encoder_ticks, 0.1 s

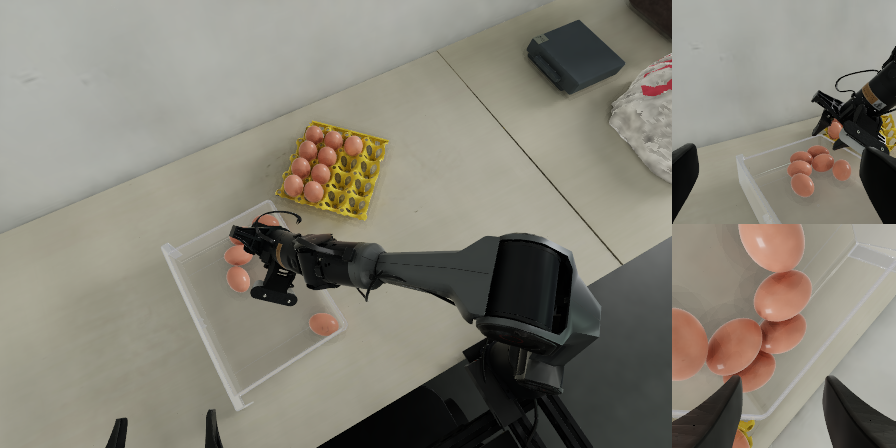R joints 43 112 -70 -49 15 -52, 395 9 109, 62 29 -73, 44 64 63, 48. L joints 9 0 0 99 -32 -94, 167 205 247, 92 -39 -2, -39 -91 -11, 99. Camera 117 -13 755, 35 -17 -92, -46 -89 -1
2541,3317,1255,1496,2220,1452,48,2154,2044,2046,3178,1679,974,99

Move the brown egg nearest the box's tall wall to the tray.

2667,3369,1205,1292,2406,1389,47,2154,2044,2046,3178,1679,974,99
